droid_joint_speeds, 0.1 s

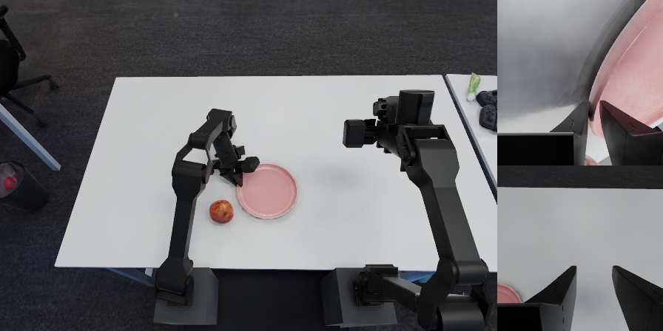R joints 1 70 74 -45 1 0, 351 -251 325, 75 -1 -66, 0 -100 1, 28. L joints -12 147 113 -84 23 11, 347 103 20, -50 -29 -81, -19 -88 44, 8. Camera -95 46 923, 49 2 -87, 0 -100 -2

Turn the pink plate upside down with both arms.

[0.00, 0.00, 0.00, 0.00, 0.00, 0.00, 0.68, -0.09, -0.08, -0.18, 0.03, 0.02, 0.13, 1.00]
